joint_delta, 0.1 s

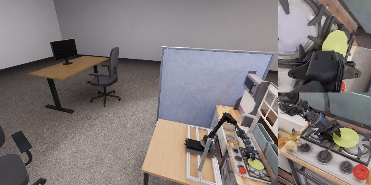R joints 17 17 32 -59 47 31, 326 -1 36, 36 -55 -75, 38 -65 66, 33. Camera -249 -997 997, -31 84 -46, 94 34 0

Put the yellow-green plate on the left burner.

R495507497506491495467
